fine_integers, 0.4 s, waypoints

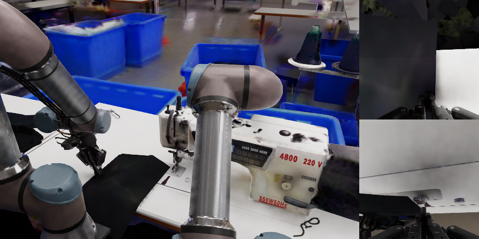R 445 138 49, -86 24 -45, -27 -96 0, 9. L 279 392 23, -1 -29 -96, 0 96 -29, 9. Camera -413 -256 713, 81 37 -47, 41 -91 0
44465,13808,4942,-25416,3451,15614,896,27890,39175,2263,-56,-31009,4625,904

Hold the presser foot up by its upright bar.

44465,13808,4941,-25397,3457,15615,24,27945,36864,2274,-77,-30992,4643,10
